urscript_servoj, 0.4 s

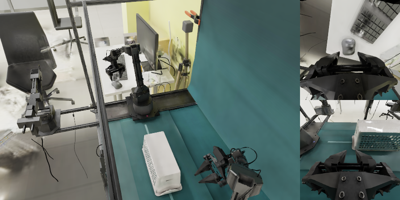R joints -43 30 9 42 100 -144, 108 -147 91, -90 0 -44, 0 100 0, 33. L joints -163 17 14 1 57 -5, -120 850 47, -2 0 -100, 94 35 -2, 71. Camera -261 -604 1009, 22 74 -64, 96 -28 0
servoj([-0.7496, 0.5275, 0.1516, 0.7311, 1.7498, -2.5131]) # right
rq_move(138) # right
servoj([-2.8493, 0.2999, 0.2506, 0.0109, 0.9886, -0.0845]) # left
rq_move(2) # left

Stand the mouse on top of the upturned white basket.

rq_move(137) # right
servoj([-2.8471, 0.3778, 0.3233, 0.0102, 0.8499, -0.0764]) # left
rq_move(1) # left
